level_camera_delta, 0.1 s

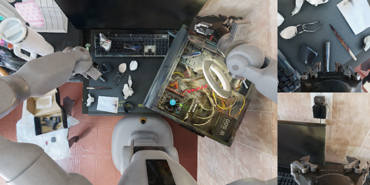R 300 660 357, -11 59 80, 99 -1 14, 102. L -222 923 156, 0 100 0, -62 0 -79, 42. Camera 971, 2 100 5, 100 -2 0

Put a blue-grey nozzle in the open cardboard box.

L500505502501500500499
